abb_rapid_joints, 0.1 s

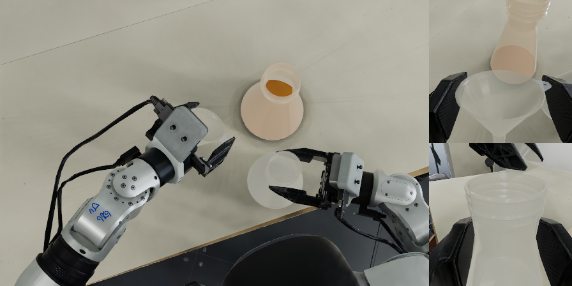R joints 20 -33 -1 -29 31 -2 51, 197 -89 109, 56 83 -3, 83 -56 -2, 47. L joints -58 58 -44 -25 -73 40 -4, 290 -19 141, 32 -83 -47, -93 -37 2, 68. Camera 93 55 933, 21 -9 -97, -37 -93 0
T_ROB_R: MoveAbsJ [19.7,-33.2,-0.9,-29.1,30.9,-1.5,50.5], vmax, fine, tool0;
T_ROB_R: g_MoveTo 46.6;
T_ROB_L: MoveAbsJ [-58.2,58.1,-43.7,-25.1,-73.1,40.5,-3.9], vmax, fine, tool0;
T_ROB_L: g_MoveTo 67.8;

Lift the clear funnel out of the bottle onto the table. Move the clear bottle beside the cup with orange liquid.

T_ROB_R: MoveAbsJ [24.8,-33.6,-7.6,-26.9,35.6,-6.0,54.1], vmax, fine, tool0;
T_ROB_R: g_MoveTo 36.1;
T_ROB_L: MoveAbsJ [-61.5,56.9,-46.1,-21.1,-71.5,44.3,-4.4], vmax, fine, tool0;
T_ROB_L: g_MoveTo 50.0;
